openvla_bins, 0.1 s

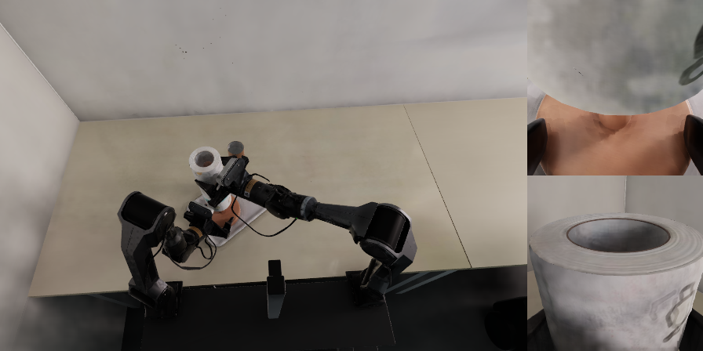R -150 -11 834, -85 -34 41, 51 -75 42, 79. L -158 134 1041, 37 -34 86, 89 38 -24, 100. Camera 1003, -2 -50 -87

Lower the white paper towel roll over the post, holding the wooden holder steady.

128 133 137 128 128 128 176 129 128 128 128 128 128 255
